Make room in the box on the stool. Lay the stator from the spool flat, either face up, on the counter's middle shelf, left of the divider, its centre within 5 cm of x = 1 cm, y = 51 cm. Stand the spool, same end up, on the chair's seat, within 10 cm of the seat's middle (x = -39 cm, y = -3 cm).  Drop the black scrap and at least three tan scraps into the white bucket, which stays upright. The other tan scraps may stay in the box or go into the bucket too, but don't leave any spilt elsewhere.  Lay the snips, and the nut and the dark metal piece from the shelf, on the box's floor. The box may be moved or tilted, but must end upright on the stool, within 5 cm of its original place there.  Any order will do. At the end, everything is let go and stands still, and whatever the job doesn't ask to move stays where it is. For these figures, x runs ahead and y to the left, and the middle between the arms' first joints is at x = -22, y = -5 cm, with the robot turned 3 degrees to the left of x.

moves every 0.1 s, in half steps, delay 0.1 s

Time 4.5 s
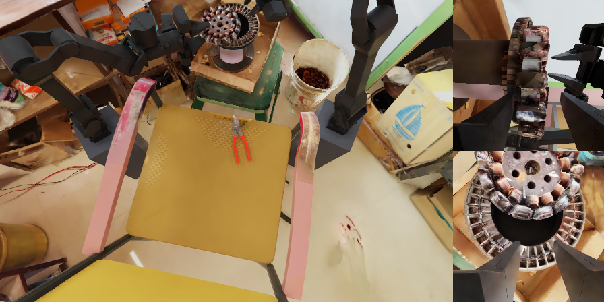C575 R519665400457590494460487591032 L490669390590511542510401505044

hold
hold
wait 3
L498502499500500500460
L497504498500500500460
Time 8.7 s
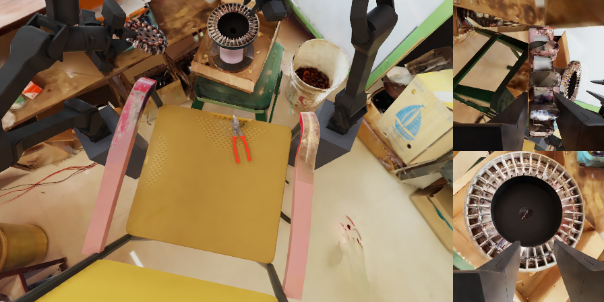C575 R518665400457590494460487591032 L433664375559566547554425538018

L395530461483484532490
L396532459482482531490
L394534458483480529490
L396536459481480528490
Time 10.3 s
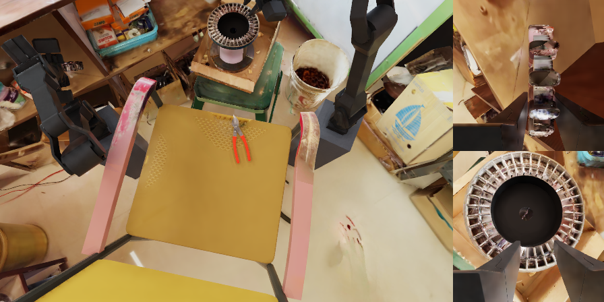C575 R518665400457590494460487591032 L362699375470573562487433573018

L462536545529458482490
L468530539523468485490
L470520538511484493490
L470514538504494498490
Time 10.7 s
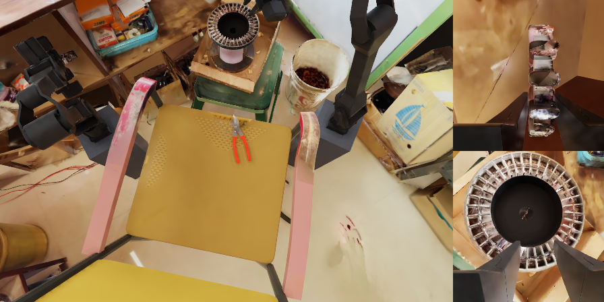C575 R518665400457590494460487591032 L355705384462565565465424555018

L481514528
L487518518
L494518506
L500516500
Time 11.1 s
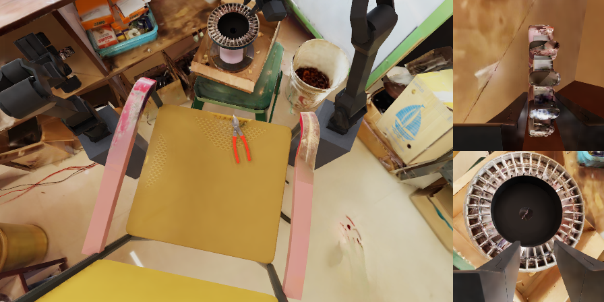C575 R518665400457590494460487591032 L352707388461565566465424555018

L501512498
L502508497
L504510493498498499524
L505512491497498498524
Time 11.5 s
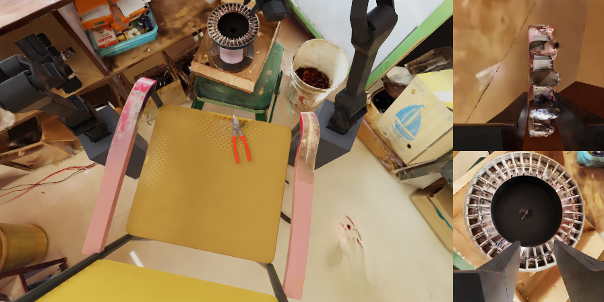C575 R518665400457590494460487591032 L353708388461565566466424555020

L506518490495500497537
L509530485491500495516
L509540485491500495521
L508542486490500494513
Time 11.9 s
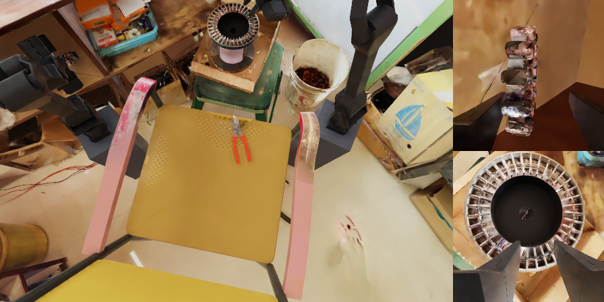C575 R518665400457590494460487591032 L353710387461565565465424555067

L510542487490502494510
L509542485491500495500
L507536488493500496500
L507532488491500495500
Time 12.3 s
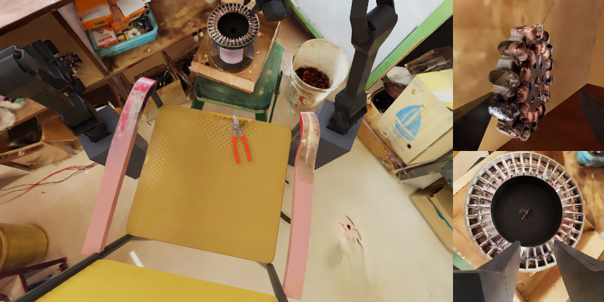C575 R518665400457590494460487591032 L354716386462568563464427558078

L506522490493500496500
L505514491495500497500
L505512491
L504510493
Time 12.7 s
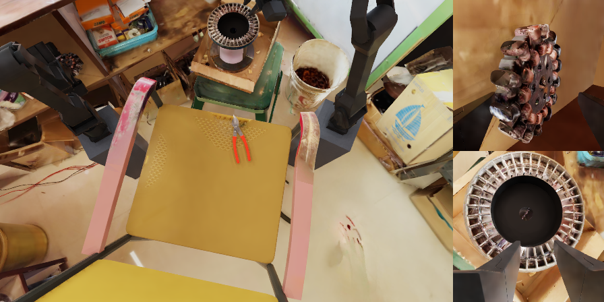C575 R518665400457590494460487591032 L354718386463569562463428558078

L504510493
L505510491
L506508494
L503506495
hold
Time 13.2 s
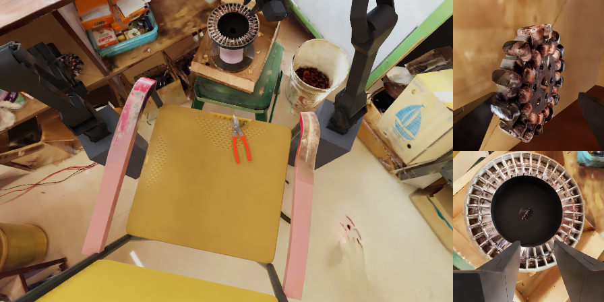C575 R518665400457590494460487591032 L354719385464570561463429559078

L502504497
hold
hold
L505500491497500498500
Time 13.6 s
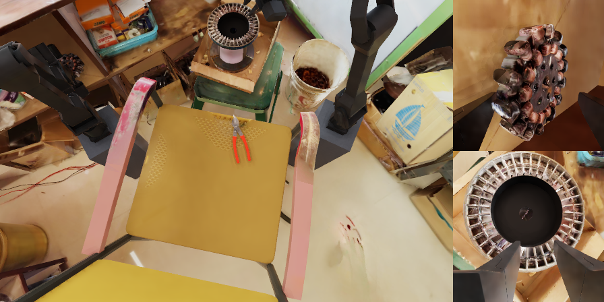C575 R518665400457590494460487591032 L355719384464571561462429560078

L512502479491500495500
L519504472489500491500
L520502470489500491500
L525490461488500493500
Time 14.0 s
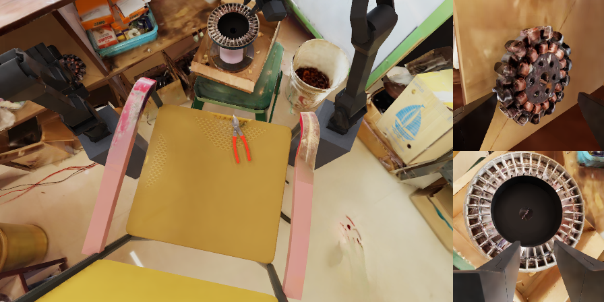C575 R518665400457590494460487591032 L357719380466575557460434563077

L529476455488500493500
L531476451488500493500
L528474456490500494500
L515486474495500497500
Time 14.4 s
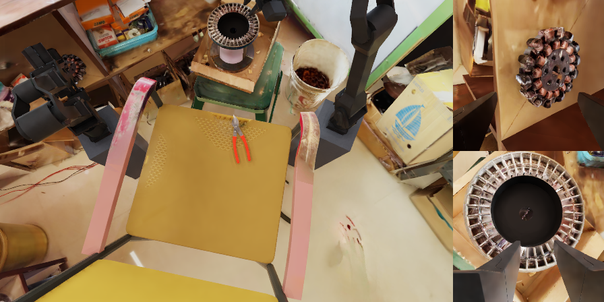C575 R518665400457590494460487591032 L363713372470580552457440567077

L506498490
L502504497
L502504497
L502506497
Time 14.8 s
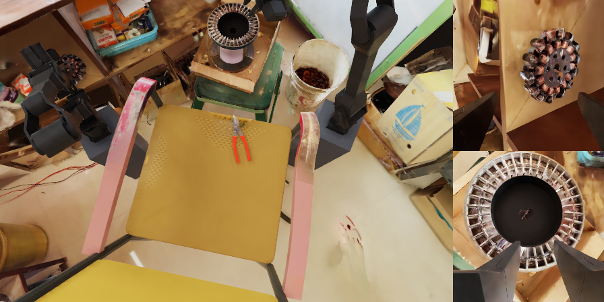C575 R518665400457590494460487591032 L363712371470580552457440568077

L502506497
hold
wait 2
L504490498498512503482
L508480495496524507482
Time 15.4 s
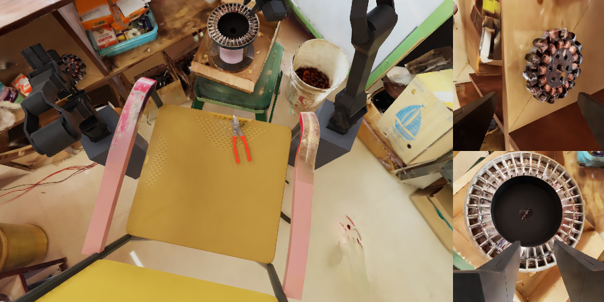C575 R518665400457590494460487591032 L363712371470581551459441569065

L514464492494544515494
L519454488493556519506
L523448485492564521500
L524446486491568523500
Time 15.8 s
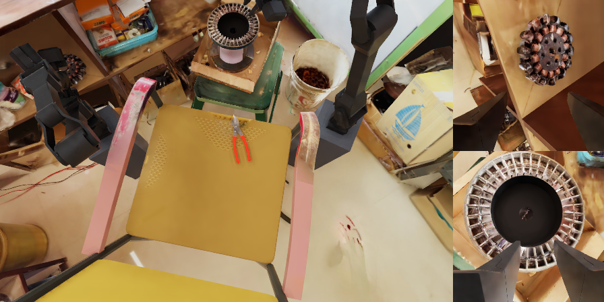C575 R518665400457590494460487591032 L367704369482581556492442581058

L530448488493568524500
L535450488494568522500
L548456489495568520500
L559460491497568521500
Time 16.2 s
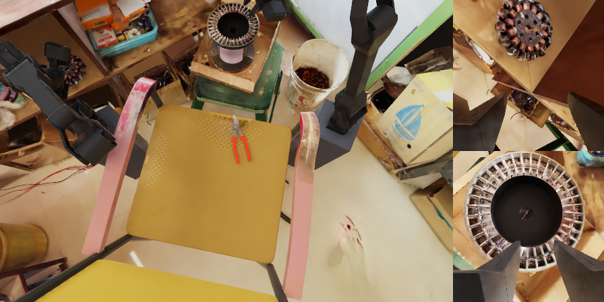C575 R518665400457590494460487591032 L373696367495582557534447578058

L570464492498568520500
L574466493497568517500
L579464496498570515500
L581464497498570515500
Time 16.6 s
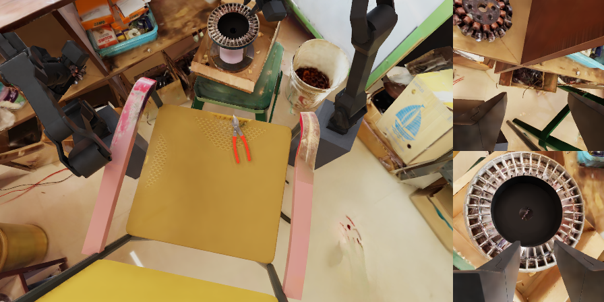C575 R518665400457590494460487591032 L390687366515584553576456548058

L586462500500570512500
L588462501500570507500
L591460503501572505500
L591462503500572504500
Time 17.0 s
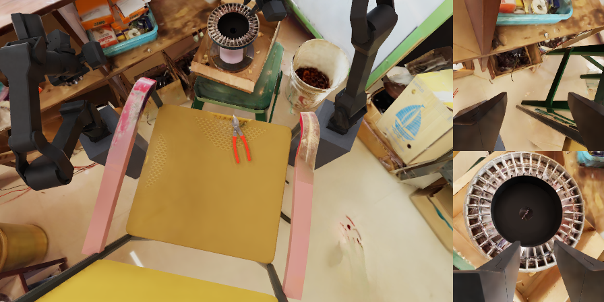C575 R518665400457590494460487591032 L408679366534585541592461505058

L595464500501570505500
L598466495501570505500
L602470493501570505500
L604472489503570506500
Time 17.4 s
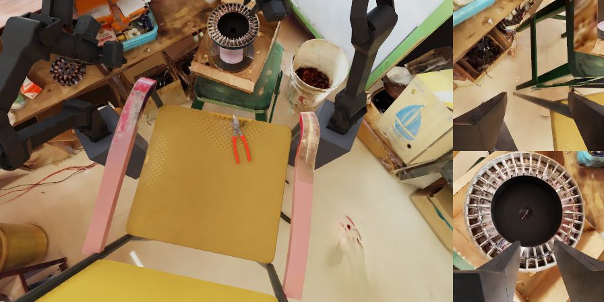C575 R518665400457590494460487591032 L428673366546587520585464461058

L602478484504572505500
L600482480504572505500
L596492471506570506500
L596500464509570505500
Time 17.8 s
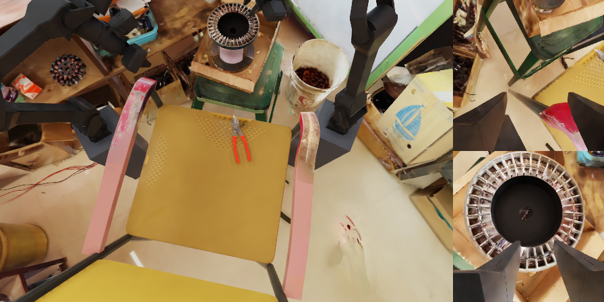C575 R518665400457590494460487591032 L449670361547588499556469423058

L593508457509570505500
L589510455509572505500
L590514451510572503500
L587516447511570502500
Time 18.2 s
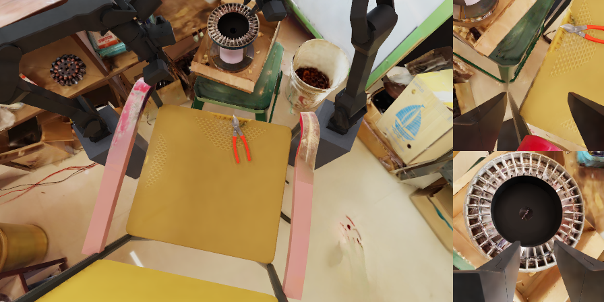C575 R518665400457590494460487591032 L465672353540590483519474405058

L587522443512570500500
L586524442510570499500
L585526439511572497500
L584526440511570497500
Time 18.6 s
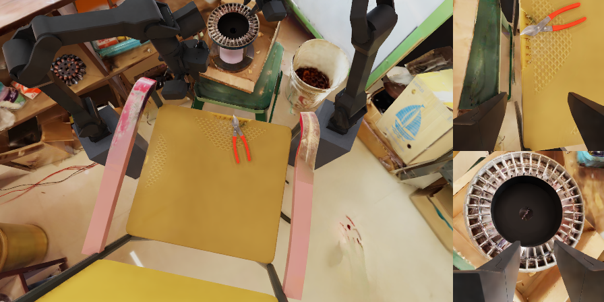C575 R518665400457590494460487591032 L484678340527592471466481408058

L579530437512570495500
L577534436513570494500
L573534436514570492500
L572534438514570492500
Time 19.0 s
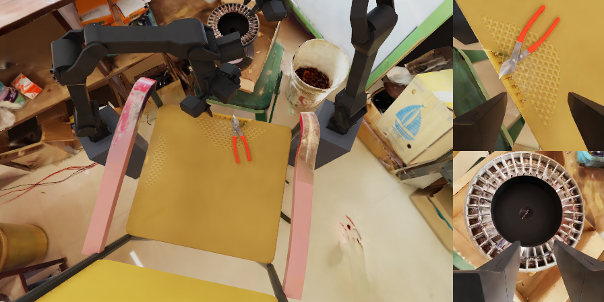C575 R518665400457590494460487591032 L500685327515593468425489434058

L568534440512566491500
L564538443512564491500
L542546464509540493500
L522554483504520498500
